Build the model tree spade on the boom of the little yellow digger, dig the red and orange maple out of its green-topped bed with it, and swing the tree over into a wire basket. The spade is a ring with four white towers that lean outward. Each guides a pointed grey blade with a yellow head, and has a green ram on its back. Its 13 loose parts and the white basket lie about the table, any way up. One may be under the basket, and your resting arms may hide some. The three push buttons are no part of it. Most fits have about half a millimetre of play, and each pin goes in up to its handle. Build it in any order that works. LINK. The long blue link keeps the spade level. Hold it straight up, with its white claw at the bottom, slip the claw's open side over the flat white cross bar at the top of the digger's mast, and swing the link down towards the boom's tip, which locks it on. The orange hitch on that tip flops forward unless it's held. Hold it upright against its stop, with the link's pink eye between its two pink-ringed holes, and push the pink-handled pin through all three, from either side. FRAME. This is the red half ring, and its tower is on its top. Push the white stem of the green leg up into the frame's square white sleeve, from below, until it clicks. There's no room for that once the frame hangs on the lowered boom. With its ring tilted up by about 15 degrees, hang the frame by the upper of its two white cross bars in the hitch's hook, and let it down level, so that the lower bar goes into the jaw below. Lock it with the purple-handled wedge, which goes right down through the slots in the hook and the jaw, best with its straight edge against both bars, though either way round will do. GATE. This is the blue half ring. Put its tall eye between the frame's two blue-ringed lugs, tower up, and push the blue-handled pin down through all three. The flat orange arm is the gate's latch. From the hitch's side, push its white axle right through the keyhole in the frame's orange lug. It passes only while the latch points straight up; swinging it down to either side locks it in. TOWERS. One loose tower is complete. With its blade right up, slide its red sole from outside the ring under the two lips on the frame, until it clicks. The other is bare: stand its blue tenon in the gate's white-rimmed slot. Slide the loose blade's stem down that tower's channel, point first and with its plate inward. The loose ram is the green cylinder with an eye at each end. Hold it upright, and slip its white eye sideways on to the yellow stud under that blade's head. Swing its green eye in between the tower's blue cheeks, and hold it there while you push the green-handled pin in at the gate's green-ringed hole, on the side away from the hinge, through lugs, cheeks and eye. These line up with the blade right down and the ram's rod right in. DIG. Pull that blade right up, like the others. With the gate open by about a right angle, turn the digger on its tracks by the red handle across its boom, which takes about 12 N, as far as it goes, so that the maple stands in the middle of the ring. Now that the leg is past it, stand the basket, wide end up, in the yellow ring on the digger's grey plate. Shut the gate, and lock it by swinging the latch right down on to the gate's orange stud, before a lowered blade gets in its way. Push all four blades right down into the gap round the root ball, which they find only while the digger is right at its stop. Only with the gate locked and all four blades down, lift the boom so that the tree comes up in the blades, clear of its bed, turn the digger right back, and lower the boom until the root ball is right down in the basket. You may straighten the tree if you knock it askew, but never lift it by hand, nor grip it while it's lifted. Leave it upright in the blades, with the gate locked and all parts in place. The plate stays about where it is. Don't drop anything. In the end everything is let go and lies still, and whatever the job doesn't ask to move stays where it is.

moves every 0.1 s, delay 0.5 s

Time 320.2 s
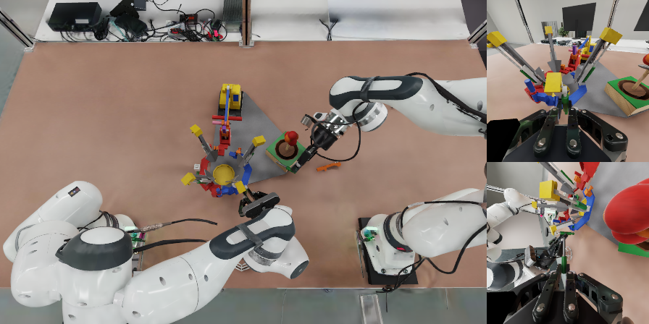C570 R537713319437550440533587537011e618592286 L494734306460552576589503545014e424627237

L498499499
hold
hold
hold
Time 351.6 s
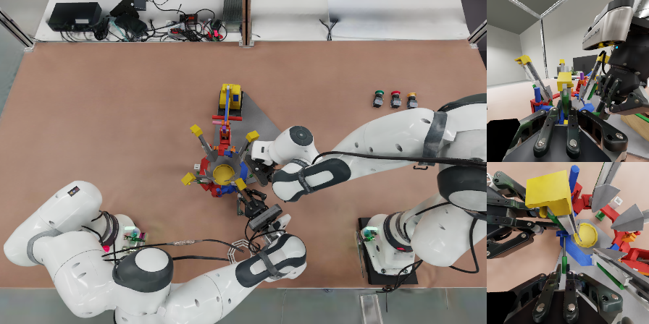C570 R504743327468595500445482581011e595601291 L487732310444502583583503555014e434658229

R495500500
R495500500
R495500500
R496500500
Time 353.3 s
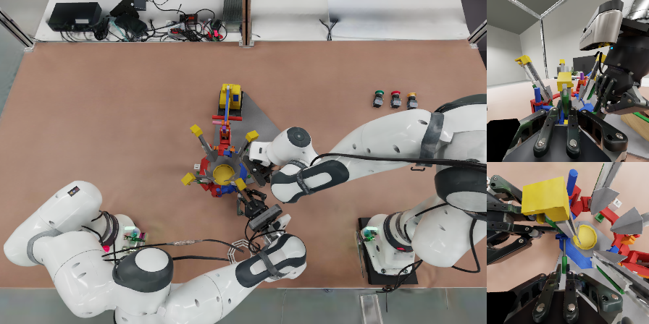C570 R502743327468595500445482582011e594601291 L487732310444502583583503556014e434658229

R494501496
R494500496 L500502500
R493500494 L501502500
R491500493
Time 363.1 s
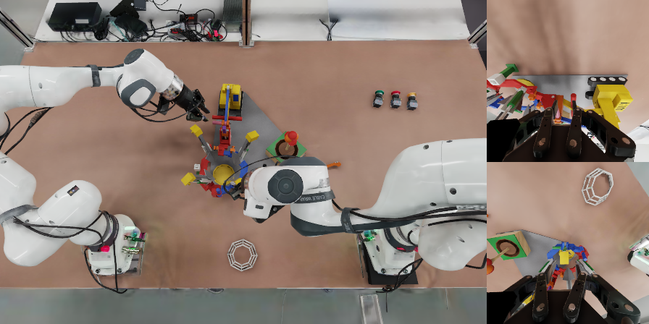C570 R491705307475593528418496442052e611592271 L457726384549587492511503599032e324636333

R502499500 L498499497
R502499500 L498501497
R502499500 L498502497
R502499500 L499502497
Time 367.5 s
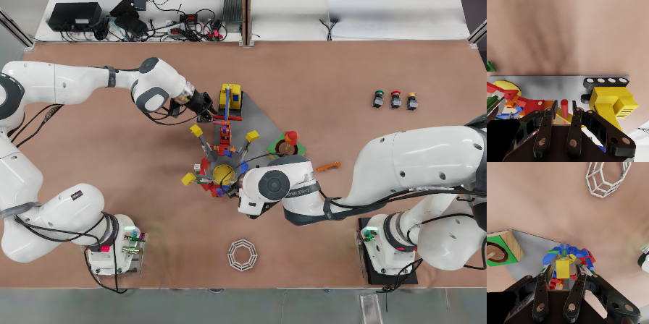C570 R487720311476593528418496443052e600596279 L464737388548587497508499600032e336636339

R503497499 L502499497
R503497499 L502499497
R503498499 L502499497
R504499499 L501499498
R504500499 L501499498
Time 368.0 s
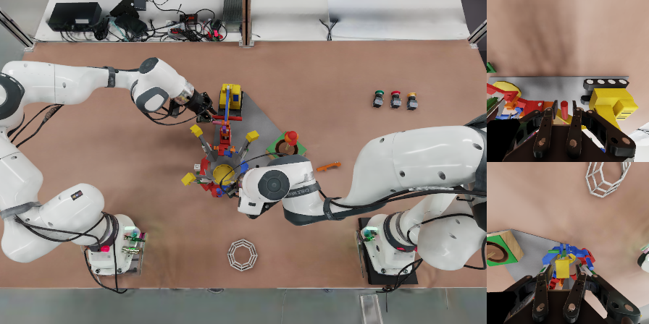C570 R487720311476593528418496443052e600596279 L464737388548588497508500600032e335636339

R504501499
R503501499
R502501499
hold
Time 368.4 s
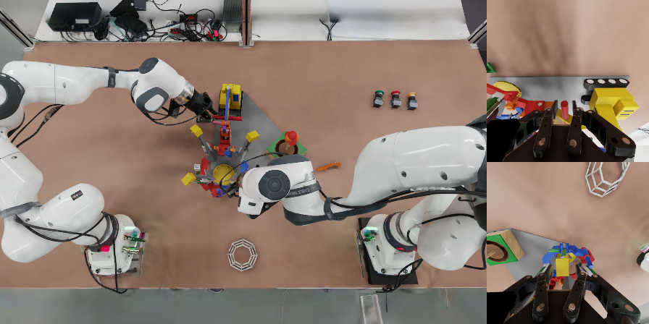C570 R487719311475593528418495443052e600596279 L464737388549587496508500600032e335636339

hold
hold
hold
hold
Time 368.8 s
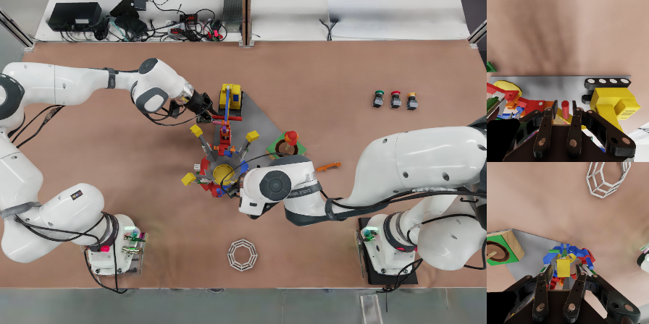C570 R488719311476593528418496443052e601595279 L464737387550587496508500600032e335637339

R499500500500501500460 L499501500501500500469
R499500500500501500460 L499501500501500500469
R499500500500501500460 L499501501501500500471
R499500500500501500464 L499501500500500500485
R499500500500501500473 L499501500500500500484
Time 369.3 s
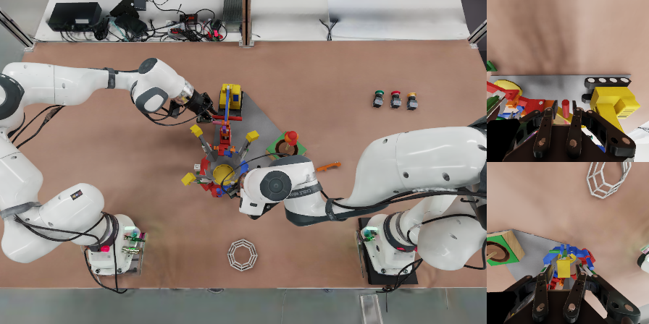C570 R488719311476593528418496443052e601595278 L464737387550586496509500600032e334637339

R499500500500501500473 L499501500500500500484
R499500500500501500473
hold
hold
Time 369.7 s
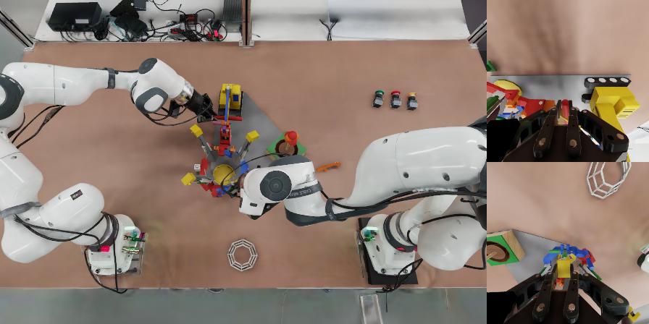C570 R488719311476593528418496443027e601595278 L464737387550586496509500600016e334637339

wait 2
R501494499 L497507499500500501490
R502489498 L495514497499500501490
R504484496 L493519496498501502490
R505480494 L491524495497501502490
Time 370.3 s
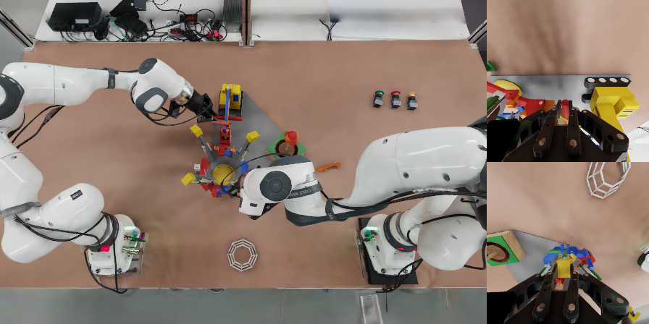C570 R488719311476593528418496443027e601595278 L464737387550586496509500600016e334637339

R506477493 L491524495497501502490
R507475493 L491524495497501502490e503504503
R508474493 L491524495497501502490e503503503
R509475493 L491524495497501503490
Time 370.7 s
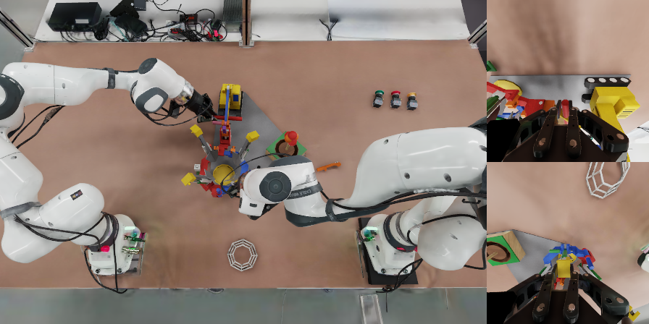C570 R488718311476593529418496443027e601595278 L464737387550586496509500600016e334637339

R509476493 L491524495497501503490
R508478493 L491524495497501504490
R507483494 L491524495497501504490
R505486495 L491524495497501504490
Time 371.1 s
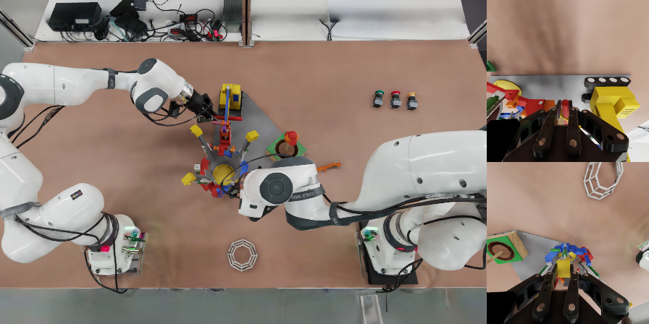C570 R489713309477593529417497445027e605594275 L464737387551586496509500600016e334637339

R504488495500497501490 L491524495497501504490
R503488496 L491524495497501504490
R503487496 L491524495497501504490
R503486496 L491524495497501504490
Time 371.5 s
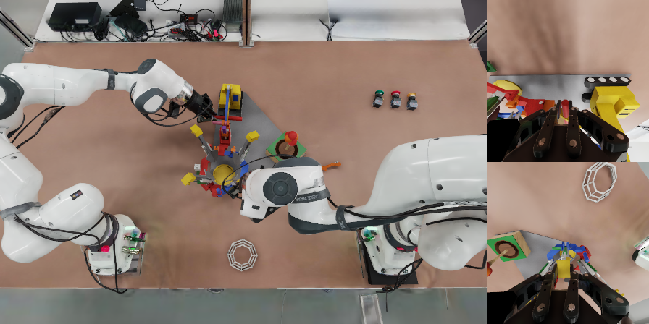C570 R490707308477593530417497445027e608592273 L464737387551586496509500600016e334637339

R503486496 L491524495497500504490
R503488496 L491524495497500504490
R502491497 L491524495497500504490
R502492497 L491524495497501504490
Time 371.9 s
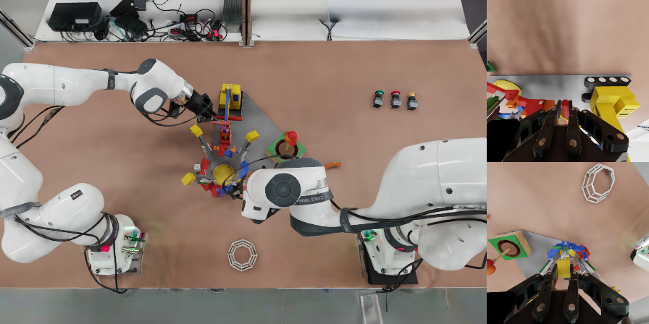C570 R490705307476592530417497444027e610592272 L464737387551586496509500600016e334637339

R501492498 L491524495497501504490
R501492498 L491524495497501504490
R501493499 L491524495497501504490
R501494499 L491524495497501504490
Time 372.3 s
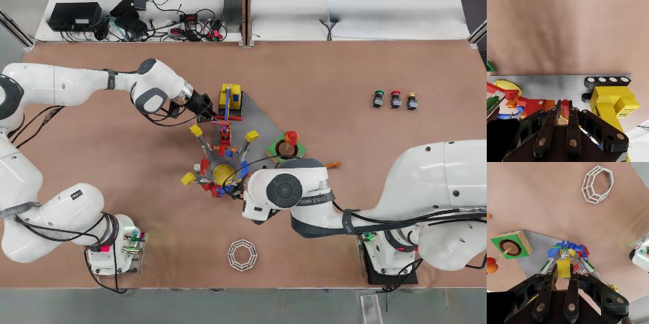C570 R491703306477592530417497444027e611592271 L464737387551586496509500600016e334637339

R500497499 L491524495497501504490
R499499499 L491524495497501504490
R497500499 L491524495497501504490
R496500499 L491524495497501504490
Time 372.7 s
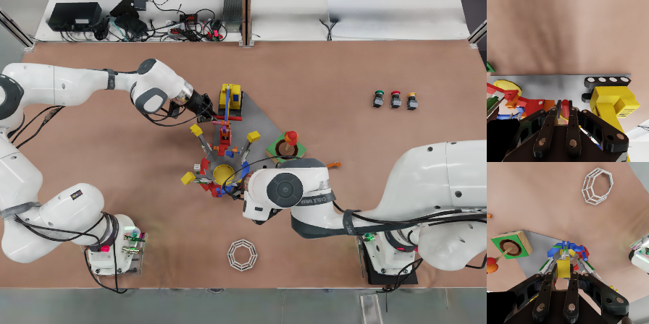C570 R491702306476593529418497443027e612591270 L464737387551586496509500600016e334637339

R496500499 L491524495497501504490
R496501496500504502490 L493519496498500503490
R496502494500509501490 L494515497498500503490
R497504489499515501490 L495511498
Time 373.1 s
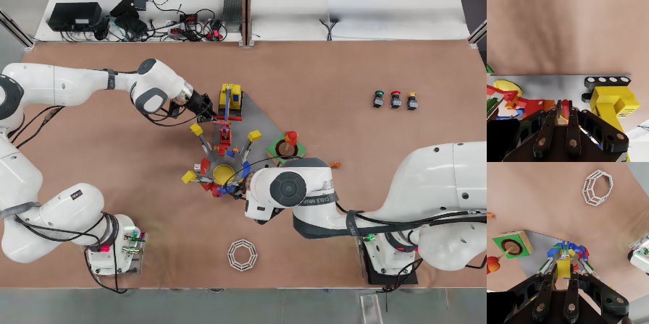C570 R492702306476593529418497443027e614591270 L464737387551586496509500600016e334637339

R497506486499520500490 L497507499499500503490
R495506484500523499490 L497508499
R492506483501524498490 L497508499
R487507483501525499490 L497508499
R485508484501525498490 L497508499
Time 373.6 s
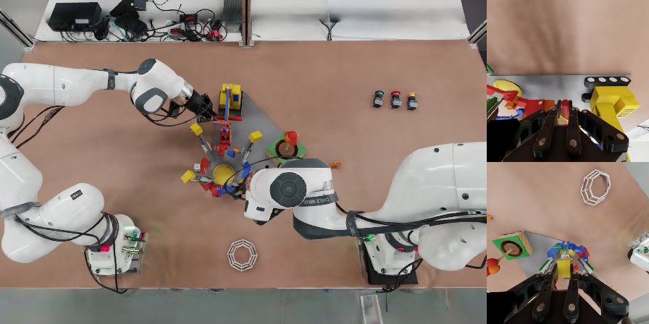C570 R492702305477593529415495448027e613591270 L464737387551586496509500600016e334637339

R483508484501525498490 L497508499
R482508484502525498490 L497508499
R481508485502526498490 L497508499
R480509485502526498490 L497508499
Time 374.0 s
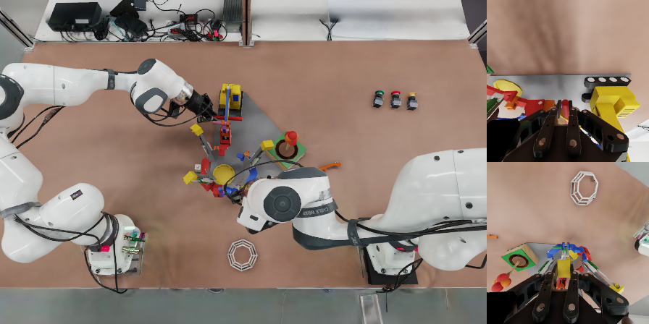C570 R493702300483593532405494468027e612591269 L464737387551586496509500600016e334637339

R479508486502526498490 L497508499
R479508487502525498490 L497508499
R478508488502526498490 L497508499
R477508488502526498490 L497508499
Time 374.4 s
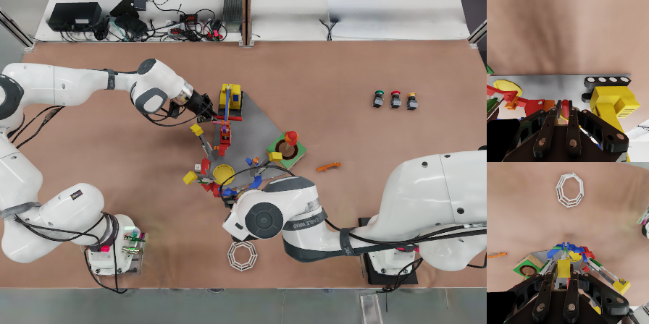C570 R491702294492593535400494492027e606593270 L464737387551586496509500600016e334637339

R476508489502526498490 L497508499
R476508490502526498490 L497508499e510490499
R475508491502527498490 L497508499e510490499
R475508492501527497490 L497508499
